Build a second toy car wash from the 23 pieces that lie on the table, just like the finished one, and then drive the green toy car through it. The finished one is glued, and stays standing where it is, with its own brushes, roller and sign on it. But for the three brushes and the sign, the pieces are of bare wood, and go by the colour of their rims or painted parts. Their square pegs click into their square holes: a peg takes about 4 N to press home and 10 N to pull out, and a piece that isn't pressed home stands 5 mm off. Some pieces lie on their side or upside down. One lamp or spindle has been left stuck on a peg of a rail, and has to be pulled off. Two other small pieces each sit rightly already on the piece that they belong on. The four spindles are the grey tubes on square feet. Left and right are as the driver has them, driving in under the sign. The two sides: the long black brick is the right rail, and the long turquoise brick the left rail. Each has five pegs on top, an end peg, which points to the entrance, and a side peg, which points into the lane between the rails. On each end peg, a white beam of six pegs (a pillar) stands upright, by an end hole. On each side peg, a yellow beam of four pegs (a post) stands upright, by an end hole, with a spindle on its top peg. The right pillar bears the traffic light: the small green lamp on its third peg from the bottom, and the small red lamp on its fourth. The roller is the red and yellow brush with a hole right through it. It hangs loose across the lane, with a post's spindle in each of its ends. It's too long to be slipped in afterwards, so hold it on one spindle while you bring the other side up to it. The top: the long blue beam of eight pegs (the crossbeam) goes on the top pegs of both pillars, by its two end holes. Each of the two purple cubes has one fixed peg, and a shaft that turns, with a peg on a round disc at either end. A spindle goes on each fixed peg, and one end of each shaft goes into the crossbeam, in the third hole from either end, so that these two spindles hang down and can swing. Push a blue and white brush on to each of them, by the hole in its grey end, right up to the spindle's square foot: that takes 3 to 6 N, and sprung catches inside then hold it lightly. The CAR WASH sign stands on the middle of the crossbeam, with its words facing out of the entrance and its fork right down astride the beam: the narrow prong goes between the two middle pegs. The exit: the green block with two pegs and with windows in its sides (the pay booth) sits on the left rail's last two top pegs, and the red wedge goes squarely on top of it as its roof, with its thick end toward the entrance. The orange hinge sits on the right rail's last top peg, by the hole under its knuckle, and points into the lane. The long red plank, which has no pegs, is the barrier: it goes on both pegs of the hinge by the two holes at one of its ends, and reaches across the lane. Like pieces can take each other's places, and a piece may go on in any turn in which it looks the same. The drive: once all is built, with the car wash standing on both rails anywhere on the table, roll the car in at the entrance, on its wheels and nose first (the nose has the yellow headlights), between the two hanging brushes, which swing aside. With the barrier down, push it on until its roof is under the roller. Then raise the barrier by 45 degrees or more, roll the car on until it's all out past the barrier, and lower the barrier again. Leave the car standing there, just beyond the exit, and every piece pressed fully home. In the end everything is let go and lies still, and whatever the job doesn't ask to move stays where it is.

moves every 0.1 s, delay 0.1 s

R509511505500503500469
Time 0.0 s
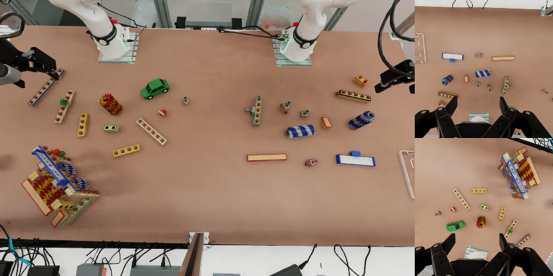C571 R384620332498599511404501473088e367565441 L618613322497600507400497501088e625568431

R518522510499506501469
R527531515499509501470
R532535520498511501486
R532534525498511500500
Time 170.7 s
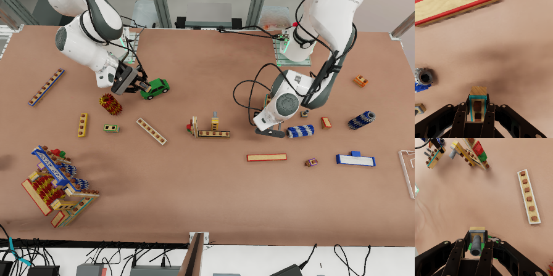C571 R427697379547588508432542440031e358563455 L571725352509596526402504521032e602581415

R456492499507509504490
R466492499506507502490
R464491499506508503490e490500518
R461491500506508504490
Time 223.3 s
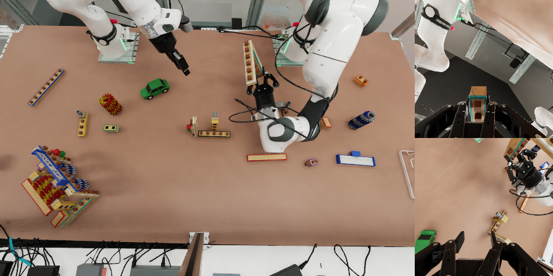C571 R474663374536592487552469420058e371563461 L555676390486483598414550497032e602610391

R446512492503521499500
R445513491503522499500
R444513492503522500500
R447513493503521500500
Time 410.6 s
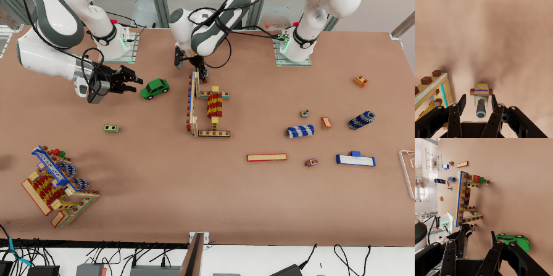C571 R429676367569571516431571483058e358563453 L494721416527596497503502600057e574589432

L493452507503500501500
L495463508504500501500
L497462509505500501500
L500461510506500501500
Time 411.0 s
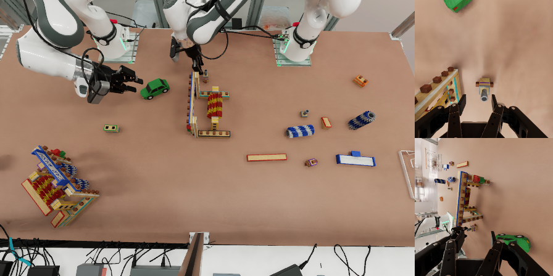C571 R429676367569571516431571483058e358563453 L492709415527596494503505600057e577585434

L501455510506500501500
L502464509506500501500
L506463503506499501500
L511463499507497502500
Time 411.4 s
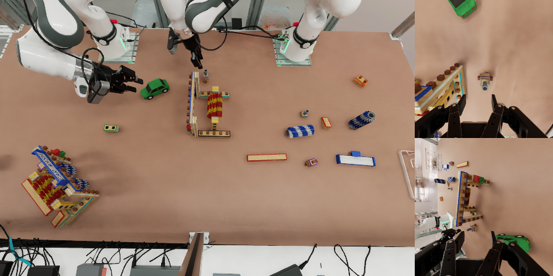C571 R429676367569571516431571483058e358563453 L492698415527596494502506600057e581581437

L514461495507496502500
R510500508496496502500 L521466487507495502500
R520500515493493504500 L527473481506494502500
R529500523489490506500 L532481478506494502500
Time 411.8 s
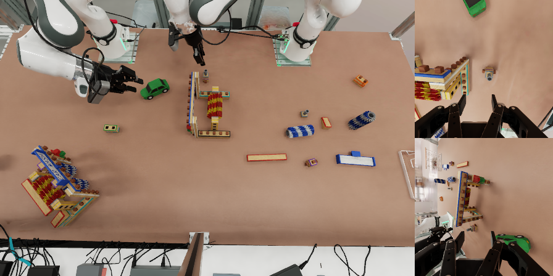C571 R431676367568571515431570481058e358563454 L496687409527596496496505600057e586577438

R524500520492491506500 L527492487506496502500
R523500522491490506500 L530497487506496502500
R522501521491490507500 L533499486505495502500
R525501523490489508500 L536499481505494503500
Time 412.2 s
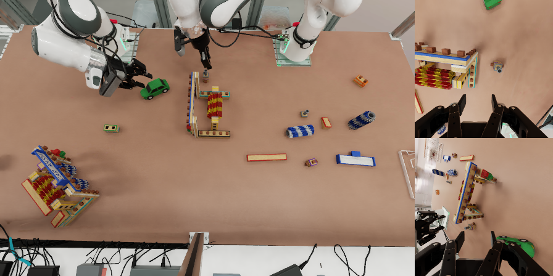C571 R439675373563576514431564467058e357563458 L503684401527596499490504599057e591575438

R520501518493492506500 L529499487505496503500
R522501520493491507500 L530499486505496504500
R522502520492491507500 L530499485504496505500
R526502522491489508500 L534500482504495505500
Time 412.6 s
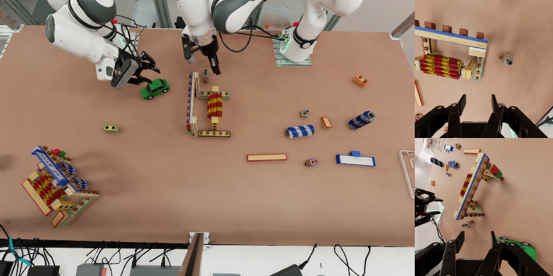C571 R446675379558581513431557454058e357563460 L513683394528596501484504599057e595573438

R521502518494492507500 L526500488504496505500
R523501520494491507500 L529500487504496505500
R523502520493490508500 L530500487503495506500
R527502522492488509500 L535500484503495506500
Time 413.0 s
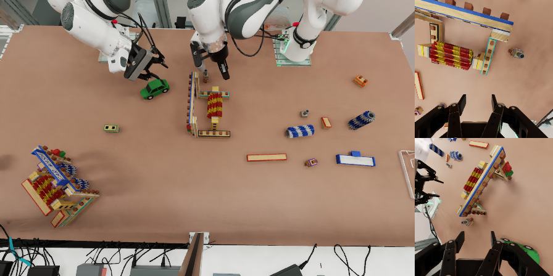C571 R453676385552585512433549443058e358563461 L522682387528596502478504598057e599571439

R522501517494491507500 L527501489503496506500
R524501518494491507500 L529500489503496506500
R526501517494490507500 L531500489503495506500
R530501519493488508500 L535500486503495506500
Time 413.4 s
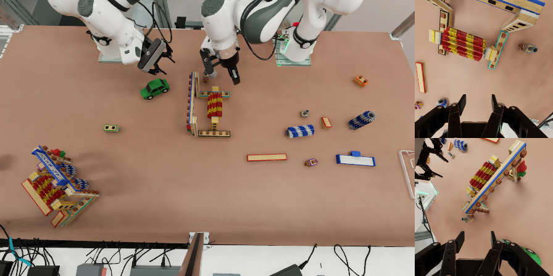C571 R460676391546588510437540433058e359562462 L531682380528596504473504596057e603569440

R526501514495491507500 L527501491503496506500
R528502514495491508500 L529501491503496506500
R530504514495490508500 L531500491503495506500
R535506516494488510500 L536500488503495506500
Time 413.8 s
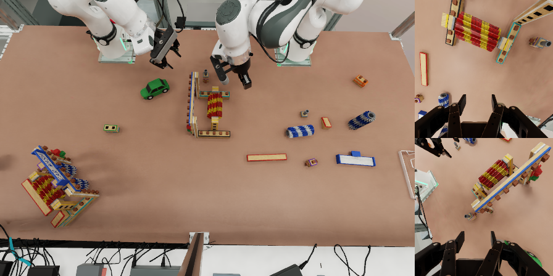C571 R466674398540591508443532424058e361562463 L541681375528596506467504594057e606568441

R530507511496490508500 L528501492503496506500
R532511512496490509500 L530501492502496506500
R533514512496489509500 L531501493502495506500
R536516515496487511500 L536501491502495506500
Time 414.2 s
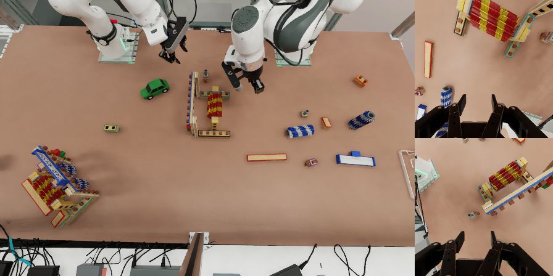C571 R473674403534594506451523416058e364562462 L551680369528596508462504592057e610567442

R531515511498490509500 L527501495502496507500
R531520512498490509500 L529501495502496507500
R529525511498489510500 L532501495502495507500
R531529514497487511500 L537500493501495506500
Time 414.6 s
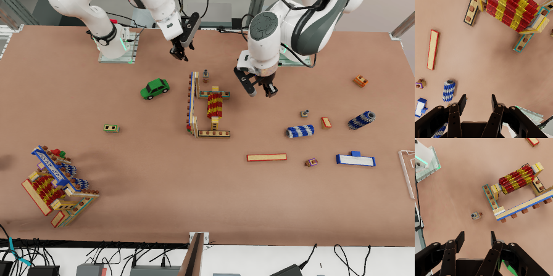C571 R480677408528596504460515410058e371563460 L562679365527596510457503590057e612566444

R526525511498490510500 L528501496501496507500
R526530510498490510500 L529501497501496507500
R523535508498489511500 L532501497501496506500
R524540509498487512500 L537501496501495506500
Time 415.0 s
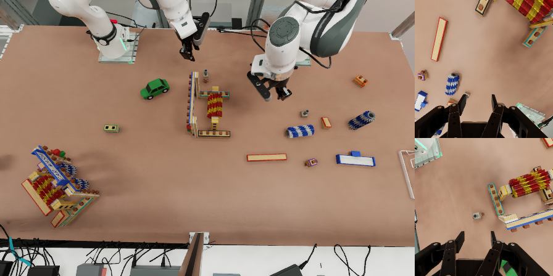C571 R486683412521598502470509405058e378564456 L573679361526596511452503587057e615565445

R520534507499490510500 L528501498501496506500
R521536508500490510500 L531501498501496506500
R520538507499489511500 L533501498500496506500
R521542508498487512500 L538501497500495506500
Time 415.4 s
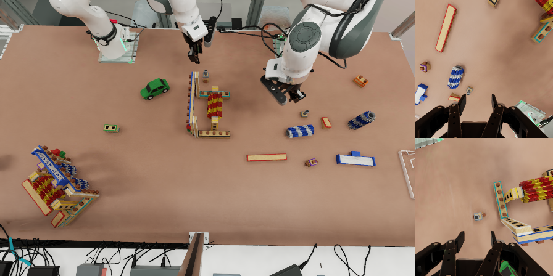C571 R490691414514599501480504402058e386566453 L584678359525596514446502584057e618564447

R518535507499490510500 L530501499500497506500
R517535506500491510500 L532501499500497505500
R514535504500491510500 L534501499499496505500
R513536503499490510500 L539501499499495504500
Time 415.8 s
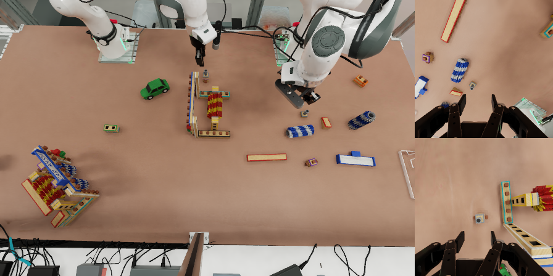C571 R493698417507600500491501400058e394569450 L595677357524596516441501581057e620564448

R511531503500492508500 L531502500499497504500
R509529502501494507500 L534501502499498504500
R506527500501496505500 L536501504498498503500
R505526498501497505500 L539501505498497503500
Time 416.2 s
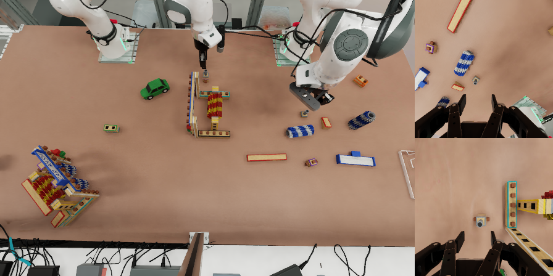C571 R495704418503600500496500400058e399572448 L605677356522596518436500577057e622564449

R504522498500498504500 L532501505498498503500
R505519497500498503500 L528501503498499503500
R506515497500498503500 L524501502498500502500
R506513497500498503500 L522502501
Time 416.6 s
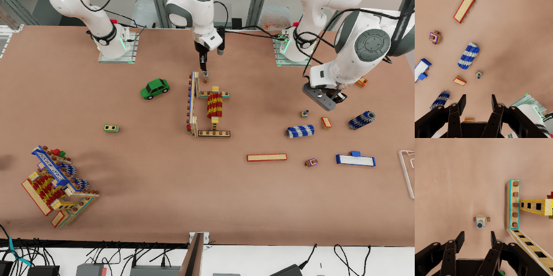C571 R495707418502600500496500400058e401573447 L614676357520596519432499574057e624563451

R506512497500498503500 L520502501498501502500
R505513498500499503500 L516503501498501502500
R504512499 L513502501498501502500
R503510499 L512502500498502502500
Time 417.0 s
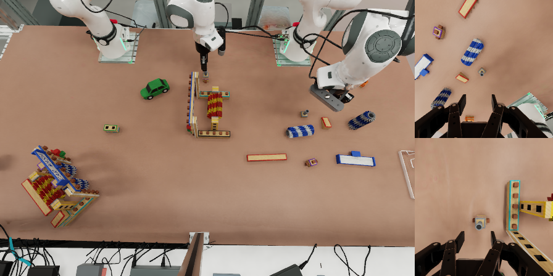C571 R496709418501600500498500400058e402574446 L619676356520596520431500572057e625563451

R501505500 L512502500498502502500
L512502499498502502500
R499497500 L512502498498501502500
R498496501 L509502498498502502500
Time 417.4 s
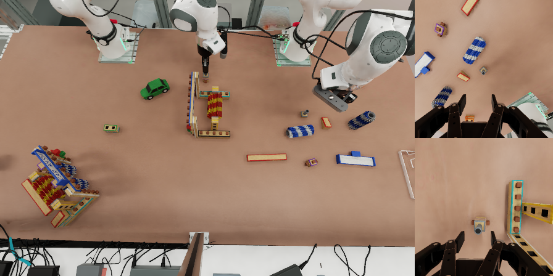C571 R497711417499600500498500400058e405576445 L622676356520596520430500571057e625563451

R497496501 L507502499498502502500
R497497501 L504502499498503502500
R496497500 L503502499498503502500
R496497500 L503502499498503502500
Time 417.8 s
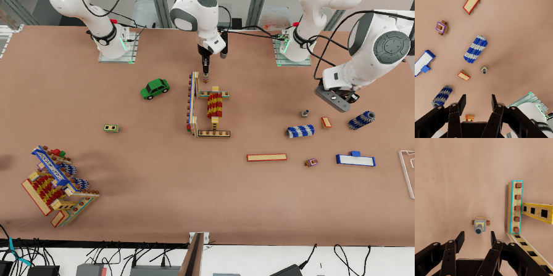C571 R497711417499600500497500400058e405576445 L622676356520596520429500570057e625563451

R496497500 L503502499498503502500
R496497500 L503502500498503502500
R497498501 L502502501
R497499501 L500501502
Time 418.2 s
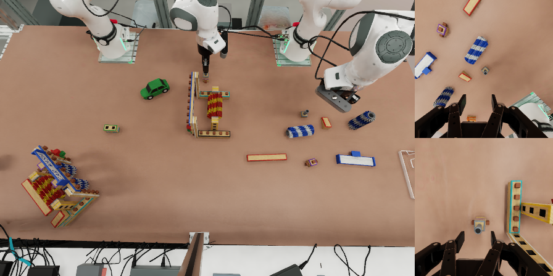C571 R497710417499600500497500400058e404575445 L623676355519596519431500572057e625563452

R497501501 L499500502
R498501501 L498500502
L498500501
hold
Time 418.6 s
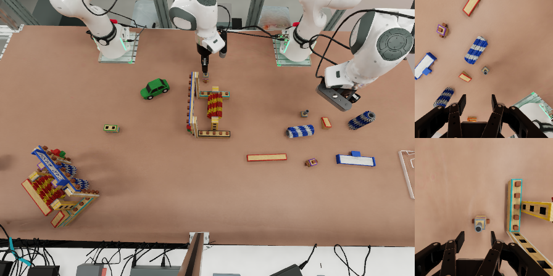C571 R496710418499600500497500400058e404575445 L624676356519597518431500573057e626563453

hold
hold
hold
hold
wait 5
